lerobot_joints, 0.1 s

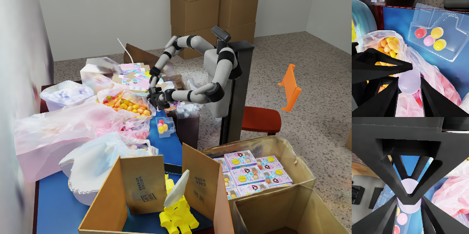R joints -37 69 -57 -118 26 2 -50, 361 -77 208, -5 78 -63, 100 8 1, 32. L joints -61 42 -77 -109 -36 -24 -35, 359 -58 222, 4 -57 -82, -6 82 -57, 32. Camera 856 1552 1296, -29 -77 -56, -94 35 0
{"right_j1.pos": -37.3, "right_j2.pos": 69.3, "right_j3.pos": -56.8, "right_j4.pos": -117.7, "right_j5.pos": 26.4, "right_j6.pos": 1.7, "right_j7.pos": -49.6, "right_grip.pos": 36, "left_j1.pos": -61.2, "left_j2.pos": 42.3, "left_j3.pos": -76.7, "left_j4.pos": -108.9, "left_j5.pos": -35.6, "left_j6.pos": -23.6, "left_j7.pos": -35.4, "left_grip.pos": 35}

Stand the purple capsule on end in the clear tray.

{"right_j1.pos": -37.6, "right_j2.pos": 70.2, "right_j3.pos": -56.3, "right_j4.pos": -117.4, "right_j5.pos": 27.0, "right_j6.pos": 0.8, "right_j7.pos": -51.0, "right_grip.pos": 53, "left_j1.pos": -61.2, "left_j2.pos": 42.3, "left_j3.pos": -76.7, "left_j4.pos": -108.9, "left_j5.pos": -35.6, "left_j6.pos": -23.6, "left_j7.pos": -35.4, "left_grip.pos": 29}
